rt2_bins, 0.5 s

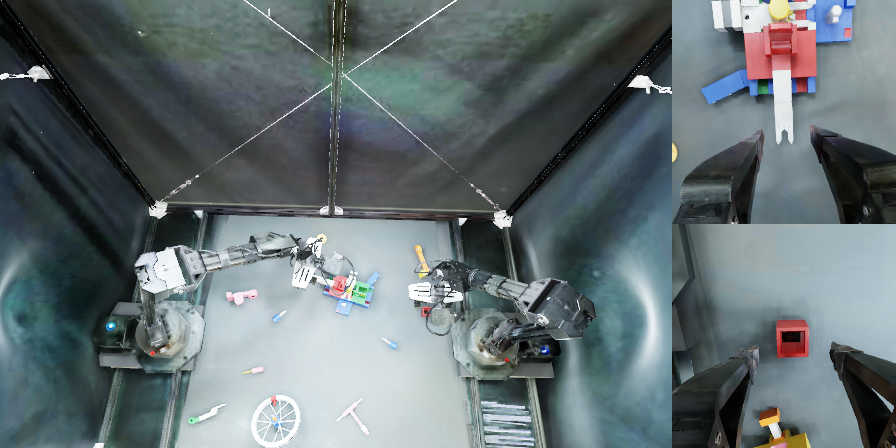R 102 -303 40, -26 1 -96, 2 100 0, 53. L 185 40 78, -8 -32 -94, -96 28 -2, 36. Camera -202 5 1269, 43 -2 -90, 2 -100 3

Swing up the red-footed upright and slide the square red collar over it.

0 125 129 118 128 128 128 24 128 128 128 128 128 128 97
